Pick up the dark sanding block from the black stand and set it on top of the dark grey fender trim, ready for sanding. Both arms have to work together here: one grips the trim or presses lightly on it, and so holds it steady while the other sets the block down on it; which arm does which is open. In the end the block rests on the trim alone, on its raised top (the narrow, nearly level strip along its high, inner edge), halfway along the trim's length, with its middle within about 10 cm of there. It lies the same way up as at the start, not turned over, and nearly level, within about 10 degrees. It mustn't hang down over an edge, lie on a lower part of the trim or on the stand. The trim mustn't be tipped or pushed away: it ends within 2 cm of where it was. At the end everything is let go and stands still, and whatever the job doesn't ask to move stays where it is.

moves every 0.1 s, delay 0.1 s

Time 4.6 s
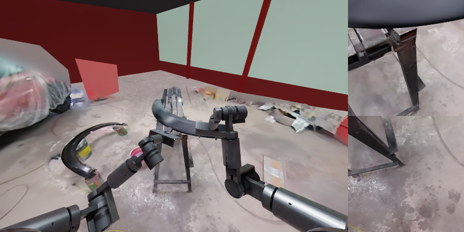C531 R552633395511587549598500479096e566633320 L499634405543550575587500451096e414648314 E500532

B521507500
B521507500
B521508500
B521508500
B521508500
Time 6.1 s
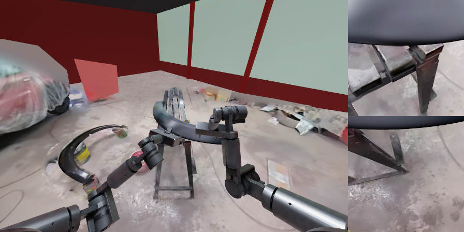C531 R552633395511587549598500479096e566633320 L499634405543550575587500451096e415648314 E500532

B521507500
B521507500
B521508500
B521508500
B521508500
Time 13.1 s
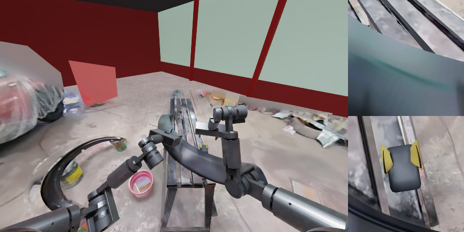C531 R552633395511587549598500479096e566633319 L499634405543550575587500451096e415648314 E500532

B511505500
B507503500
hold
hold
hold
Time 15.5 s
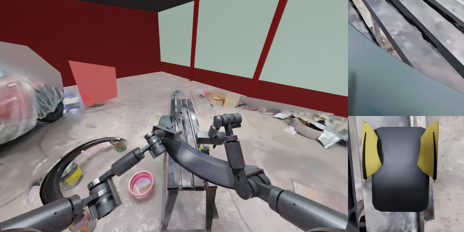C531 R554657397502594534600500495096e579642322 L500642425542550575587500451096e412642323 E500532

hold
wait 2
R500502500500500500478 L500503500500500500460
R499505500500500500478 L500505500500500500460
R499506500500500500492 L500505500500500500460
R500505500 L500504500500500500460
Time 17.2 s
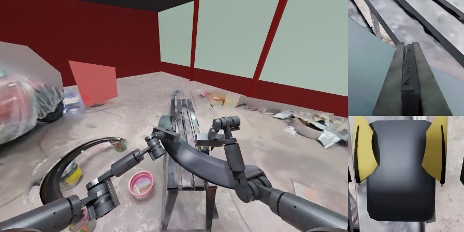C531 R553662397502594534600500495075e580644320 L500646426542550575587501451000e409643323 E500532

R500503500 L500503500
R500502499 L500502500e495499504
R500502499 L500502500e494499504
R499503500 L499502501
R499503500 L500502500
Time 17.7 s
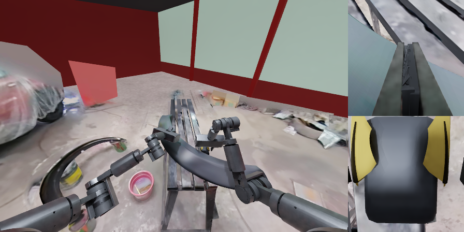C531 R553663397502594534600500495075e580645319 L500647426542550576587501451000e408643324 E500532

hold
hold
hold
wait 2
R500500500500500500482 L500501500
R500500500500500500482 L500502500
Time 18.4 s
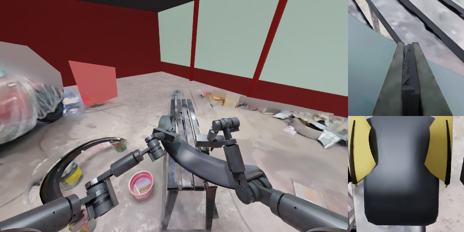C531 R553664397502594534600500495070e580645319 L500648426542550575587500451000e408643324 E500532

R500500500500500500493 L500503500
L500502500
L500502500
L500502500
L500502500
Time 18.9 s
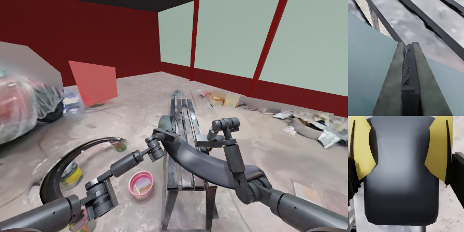C531 R553664397502594534600500495058e580645319 L500649426542550575587500451000e408643324 E500532

R500500500500500500486
R500500500500500500486
R500500500500500500493
R500500500500500500493
R500500500500500500493
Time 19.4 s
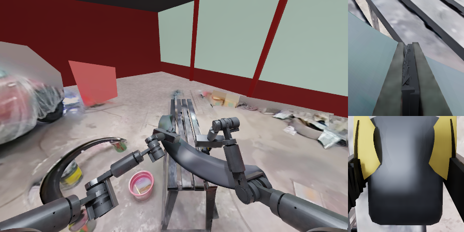C531 R553664397502594534600500495051e580645319 L500649426543550576587500451000e408643324 E500532

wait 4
R500494500
R500488500
R500486501
R500486501
R500486500
R500486500
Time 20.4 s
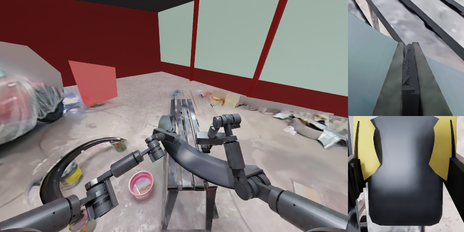C531 R553657397502594534600500495051e579642322 L500649426543550576587500451000e408643324 E500532

R500486501
R500492501
R500492500
R500488500
R499486501
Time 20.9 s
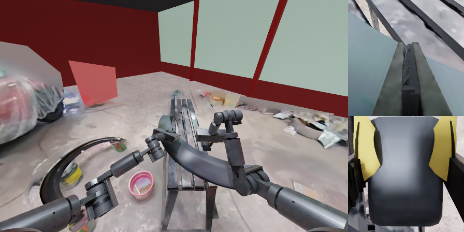C531 R553651397502594534600500495051e578639324 L500649426543550576587500451000e408643324 E500532

R500486500
R500486500
R500486501
R500486501e492491502
R500492500e492495499
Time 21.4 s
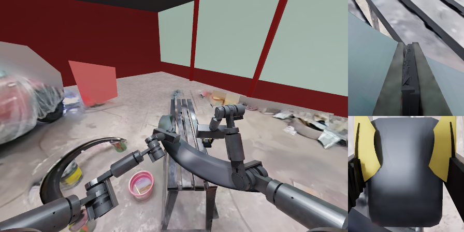C531 R553644397502594534600500495051e576635327 L500649426543550576587500451000e408643324 E500532

R498498499
hold
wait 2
R496500501500497500490e500500500
R484501501499488500490e497498500
R469502500499478499490e494495500
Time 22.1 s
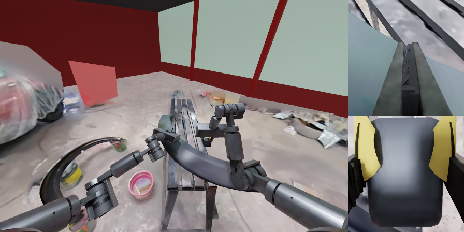C531 R550643397499594534600500503051e574632327 L500649426543550576587500451000e408643324 E500532

R458502499499471499490e492494500
R452501496499467500504e491492500
R451501494500467501500e491493500
R455501492501470501490e492494500
R464500492501476501490e494494500
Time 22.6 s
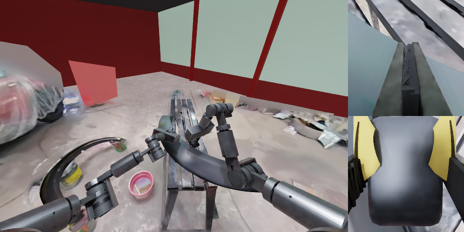C531 R525644395481594527581500558051e570629327 L500649426543550576587500451000e408643324 E500532

R478500495500486501490e496496500
R492500498500495500490e498498500
hold
hold
hold
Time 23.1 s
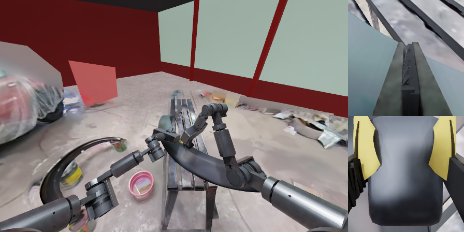C531 R520644394477594525573500568051e569628327 L500649426543550576587500451000e408643324 E500532

hold
R500501500
R500503500500500500504
R500503500500500500490
R501503500500500500493
R501503500500500500494
R500503500500500500493
R500503500
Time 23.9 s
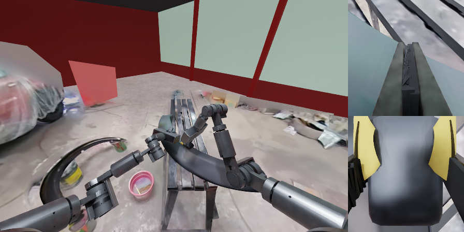C531 R520645394477594525573500568051e569629326 L500649426543550576587500451000e408643324 E500532

R500503500
R500503500
R501503500
R501503500
R500503500
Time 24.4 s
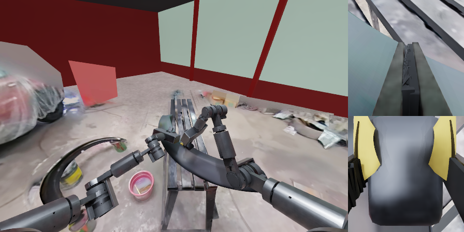C531 R520646394477594525573500568051e569630326 L500649426543550576587500451000e408643324 E500532

R500503500
hold
hold
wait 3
R500501500500500500523
R500501500500500500523
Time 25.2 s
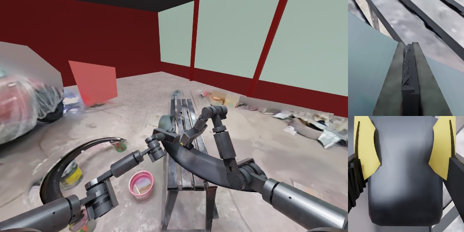C531 R520647394477594525573500568066e569630326 L500649426543550576587500451000e408643324 E500532

R500501500500500500508
hold
hold
hold
R502494498500500500522 L499497499
R503489497500500500522 L498492498
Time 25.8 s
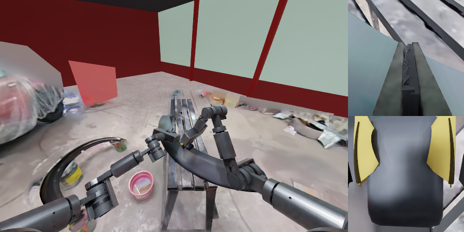C531 R520647393477594525573500568082e569630326 L500649425542550575587500451000e408643324 E500532

R503487497500500500506 L498489497
R503486497 L498489497
R502489498 L499491498
R502490498 L499490497500501500540
R503489497 L498487496500501500540
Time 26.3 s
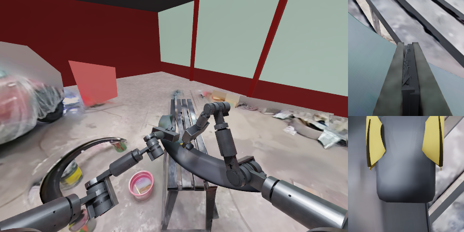C531 R522640392477594525573500568096e569627328 L499644424543550575587500450019e408642325 E500532

R503488497 L498486497500500500540
R502488497 L498486497500500500540
R502488497 L498485496501500500540
R502492498 L499490497501500500522
R500497500 L500496499500500500507
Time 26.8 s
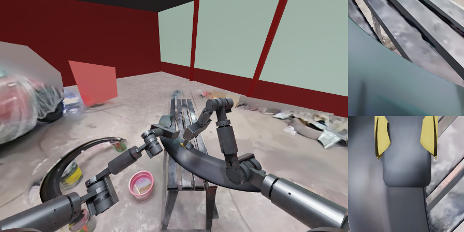C531 R523634390477594525573500568096e568625329 L497637422543550575587500451095e408641326 E500532

hold
hold
hold
hold
hold
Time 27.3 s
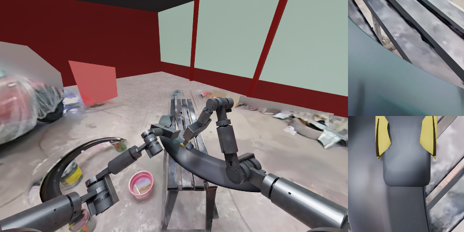C531 R523634390477594525573500568096e568625329 L498637422542550575587500451096e408641326 E500532

hold
hold
hold
hold
hold
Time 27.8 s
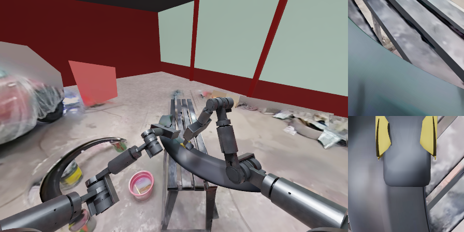C531 R523634390477594525573500568096e568625329 L498637422542550575587500451096e408641326 E500532

hold
hold
hold
hold
hold
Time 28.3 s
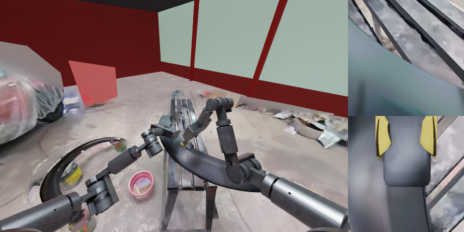C531 R523634390477594525573500568096e568625329 L498637422543550575587500451096e408641326 E500532

done
